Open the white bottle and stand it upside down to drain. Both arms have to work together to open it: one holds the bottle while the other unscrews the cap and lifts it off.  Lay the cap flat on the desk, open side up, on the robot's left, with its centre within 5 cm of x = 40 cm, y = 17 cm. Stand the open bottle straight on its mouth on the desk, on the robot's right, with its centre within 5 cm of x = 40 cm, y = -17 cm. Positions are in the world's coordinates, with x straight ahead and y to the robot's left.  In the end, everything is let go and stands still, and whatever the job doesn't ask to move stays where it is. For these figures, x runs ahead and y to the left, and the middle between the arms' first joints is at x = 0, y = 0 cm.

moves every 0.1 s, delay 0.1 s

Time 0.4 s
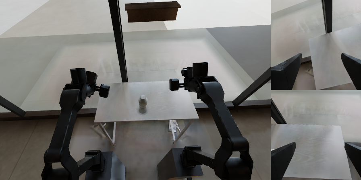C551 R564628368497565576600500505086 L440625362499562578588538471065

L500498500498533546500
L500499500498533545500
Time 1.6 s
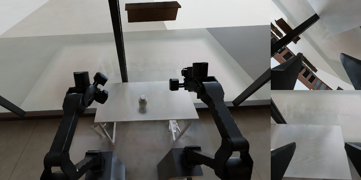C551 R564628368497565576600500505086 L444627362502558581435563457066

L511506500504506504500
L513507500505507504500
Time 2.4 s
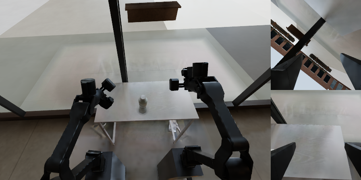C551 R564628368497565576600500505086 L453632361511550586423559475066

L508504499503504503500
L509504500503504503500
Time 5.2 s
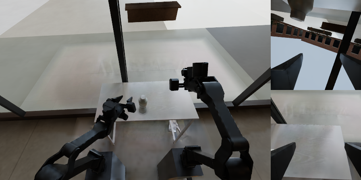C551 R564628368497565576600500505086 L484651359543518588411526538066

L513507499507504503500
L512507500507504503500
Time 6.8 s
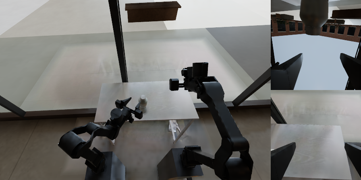C551 R564628368497565576600500505086 L496658358553504585415507553066

L505502499
L504501500503501501500
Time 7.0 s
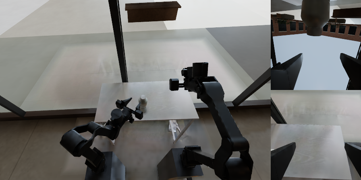C551 R564628368497565576600500505086 L497659357554503584416505554066

L504502500
L504501500503501501500
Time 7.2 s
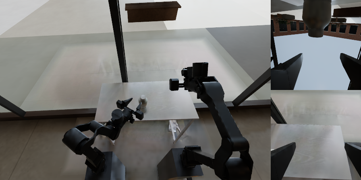C551 R564628368497565576600500505086 L498659357554503584416504554066

L504502500
L504501500502501501500
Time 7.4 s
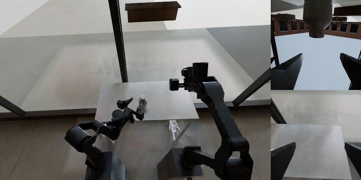C551 R564628368497565576600500505086 L499660357555502583417502555066

L504501500
L502501500
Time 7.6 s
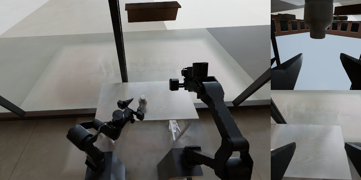C551 R564628368497565576600500505086 L499660357556501583417501556066

hold
hold
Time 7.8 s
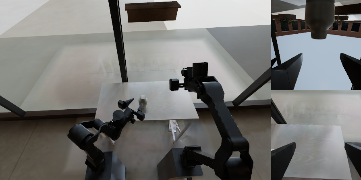C551 R564628368497565576600500505086 L500660357556501583417501556066

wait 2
L504501505501500500500
L507504509
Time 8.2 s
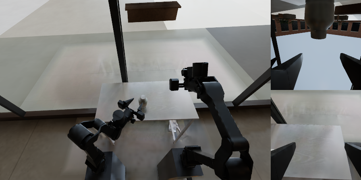C551 R564628368497565576600500505086 L500661358556501583417501556066

L508503509
L507504509501501500500
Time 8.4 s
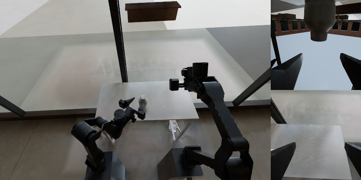C551 R564628368497565576600500505086 L502661360556501583417501556066

L507504509
L507503509
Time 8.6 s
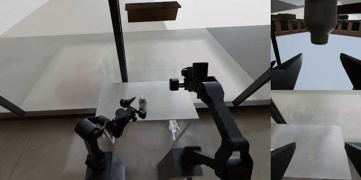C551 R564628368497565576600500505086 L503662362556500583417501556066

L507504508
L506503507
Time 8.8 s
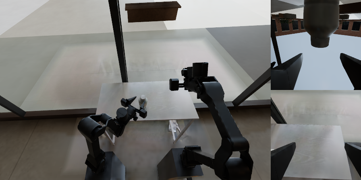C551 R564628368497565576600500505086 L505663363557500582418501557066

L505503506
L504503505
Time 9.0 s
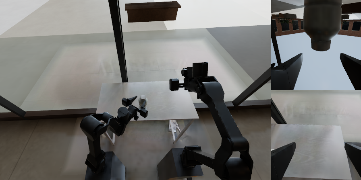C551 R564628368497565576600500505086 L506664364557500582418501557066

L504503505
L503502505
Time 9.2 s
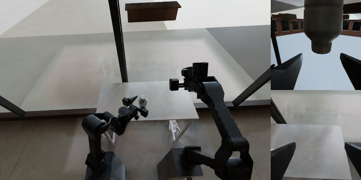C551 R564628368497565576600500505086 L506664365557500582418501557066

L503502505501500499500
L503502504
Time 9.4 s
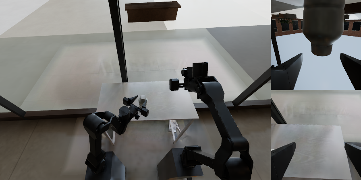C551 R564628368497565576600500505086 L507665366557500582418501557066

L503502504
L503502504
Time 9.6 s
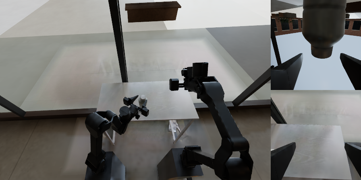C551 R564628368497565576600500505086 L508666367557499582418501557066

L502502503
L502501502
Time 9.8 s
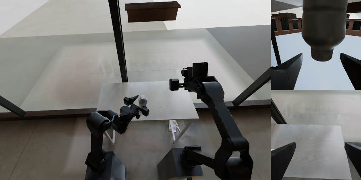C551 R564628368497565576600500505086 L508666368557499582418501557066

L502502503
L502502504
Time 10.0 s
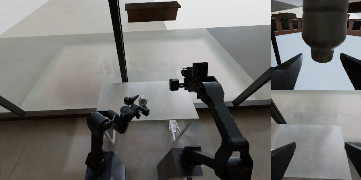C551 R564628368497565576600500505086 L508667368557499582418501557066

L502502504
L503501503
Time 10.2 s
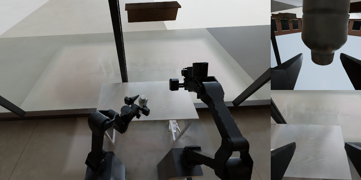C551 R564628368497565576600500505086 L509667369557499582418501557066

L503502503
L502503503
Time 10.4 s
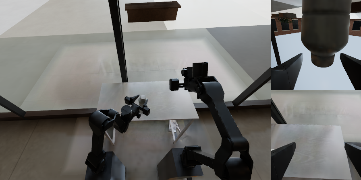C551 R564628368497565576600500505086 L509667369557499582418501557066

L501500502
hold
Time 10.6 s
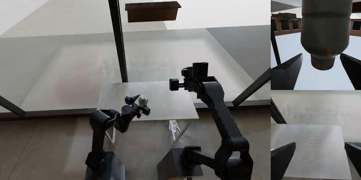C551 R564628368497565576600500505086 L510668370557499582418501557066

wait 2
R500500500499508510500 L501500500500501500492
R500500500498516520500 L500500501500500500492
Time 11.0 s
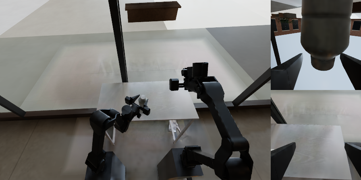C551 R564628368497565576600503502086 L510668370557499582418501557062

R500499500497526533500 L500500500500500500485
R500499500497533540500 L500500500500500500485
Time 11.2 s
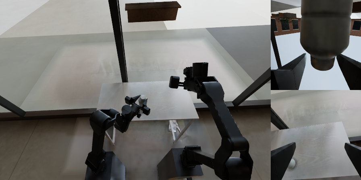C551 R564628368496565576596523485086 L510668370557499582418501557053

R500499500497536543500 L501500500500500500485
R500500500496535543500 L500500500500500500485
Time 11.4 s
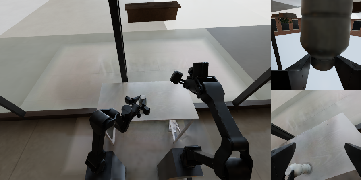C551 R564628368496566575577550460086 L510668370557499582418501557038

R500499500497535543500 L500500500500500500492
R501499500497535543500 L500500500500500500485
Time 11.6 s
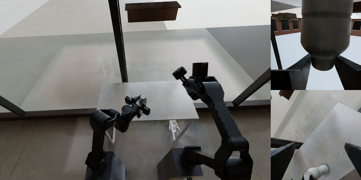C551 R564628368496566575548567444086 L510668370557499582418501557035

R495500497498520526500 L500500500500500500485
R489501495499505510500 L500500500500500500492
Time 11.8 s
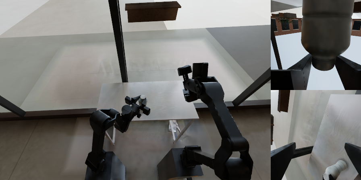C551 R564628368496566575519575436086 L510668370557499582418501557034

R486501494499498501500 L501500500500500500492
R490501495500499502500 L500500500500500500492
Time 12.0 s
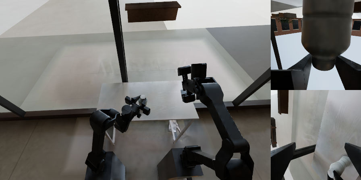C551 R560629367493566575521574436086 L510668370557499582418501557034

R491501495500499502500 L500498500499500499490
R489501495500498502500 L499496500499500497490
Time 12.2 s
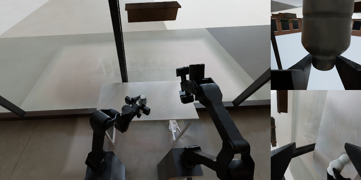C551 R559629366493566575520574436086 L510668370557499582418501557034

R486501494499497502500 L499494500499500497490
R486502493 L499494499498500497490
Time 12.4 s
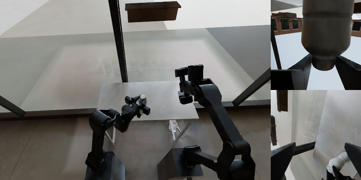C551 R556629365490566574520574436086 L510666370557498582418503557034

R491501495 L499495500
R491501496500499502500 L499496500497500496490
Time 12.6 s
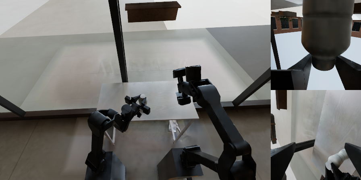C551 R553630364489567574520574436086 L510665370557499582418505557034

R489501495500498502500 L498496500496500493490
R486502494500497502500 L497495500495500491490
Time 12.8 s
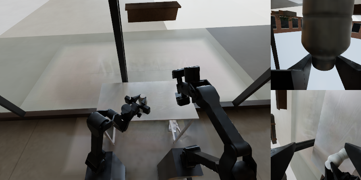C551 R551630363487567573520574436086 L509665370557499582418510556034

R486502494499498502500 L497495500495500491490
R491501496 L498496500497500494490
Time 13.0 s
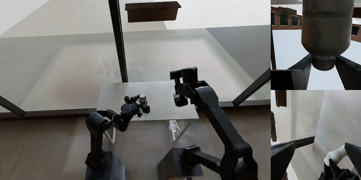C551 R548630362485567573520574436086 L509663370556498583419517556034

R491500496500499502500 L497497500497500494490
R489501495500498502500 L497496500496500493490
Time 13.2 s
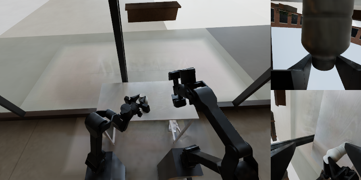C551 R547631361484567572520574436086 L508663370556498583419521555034

R487502494499498502500 L496495500495500491490
R487502494499498503500 L496495500495500491490
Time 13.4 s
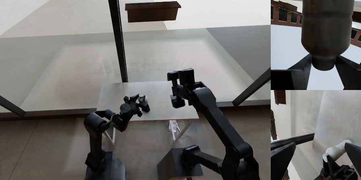C551 R544631360482567572520574436086 L508662370555497583420528554034

R491501496 L497498500497500494490
R490501496 L496497500497499494490
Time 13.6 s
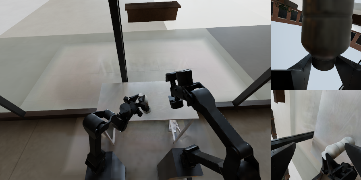C551 R542632359480567571519574436086 L507661370555497584422534553034

R489502496499499502500 L496497500496499492490
R487503495499498503500 L495496500495500491490
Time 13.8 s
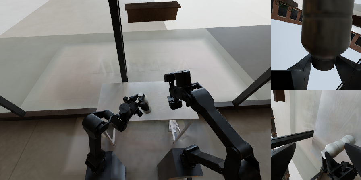C551 R540632358479567571519574436086 L506661370555497584423537552034

R487502494499498503500 L494496500495500491490
R490501496 L496497500497500494490
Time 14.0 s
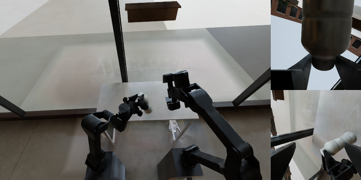C551 R537633357476567570519574435086 L505660370553496585425545549034

R491501496499500501500 L496498500497499494490
R489502495499499502500 L494497500496499493490
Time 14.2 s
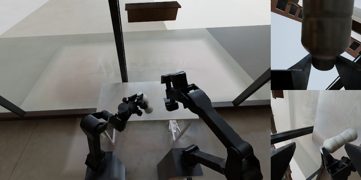C551 R535633357476567570518574435086 L504659370553496585427548548034

R486502495 L493496500495499491490
R486503495499499502500 L492497500495499491490
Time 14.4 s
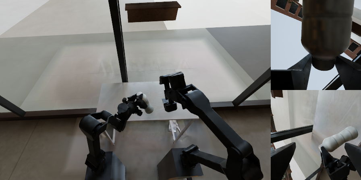C551 R533633356474568569518574435086 L503659370552496585429553546034

R490502497 L495498500497500494490
R491502497499500502500 L495498500497500494490
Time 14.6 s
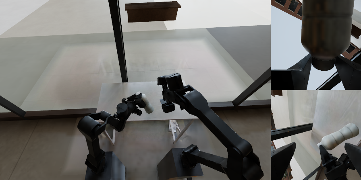C551 R530634355473568568517573434086 L501658371551496586432559543034

R489502496499499503500 L493497500497499492490
R486503495498499503500 L491497500496499491490
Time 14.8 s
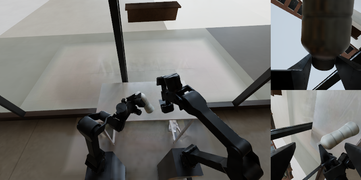C551 R528634354471568568516573434086 L500658371550496586435563541034

R487503495498499503500 L490497500496499491490
R491502497 L494498500497499494490
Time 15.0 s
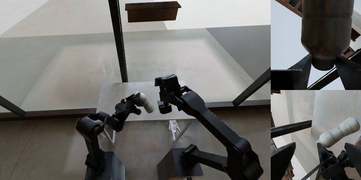C551 R526635353470568567516573433086 L499657371549495587437567539034

R491502498499500502500 L494499500497499494490
R488503497499501502500 L492498500497499492490
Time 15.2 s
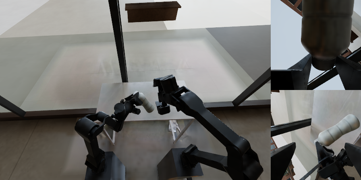C551 R524636353469568566515572432086 L498657371548495587440571537034

R486503496498501503500 L489498500496498491490
R486504496498501503500 L489498500496498491490
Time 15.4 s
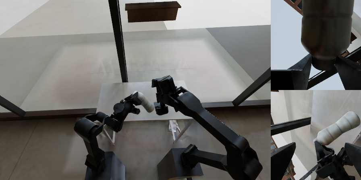C551 R520637352468568566513572431086 L495656371547494588445576534034

R491502497 L493498500497499494490
R491502497499501503500 L493499500497499494490
